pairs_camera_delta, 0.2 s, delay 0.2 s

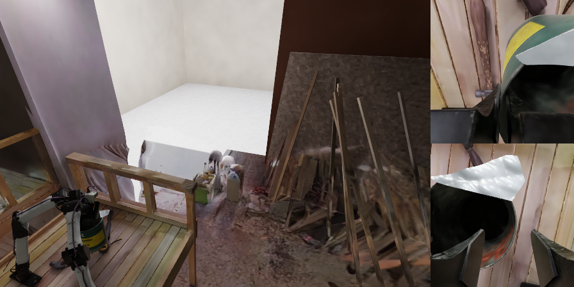R -755 450 1363, 12 32 94, 99 5 -14, 60. L -896 514 1454, 11 67 74, 93 20 -32, 6. Camera 1363, 0 -89 -45

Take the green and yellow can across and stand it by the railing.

R: position x=+13 y=+2 z=-9 rotation rx=-0.5 ry=+1.9 rz=+2.3 grip=+1 | L: position x=+4 y=-10 z=+3 rotation rx=+2.0 ry=-0.8 rz=-2.8 grip=-6
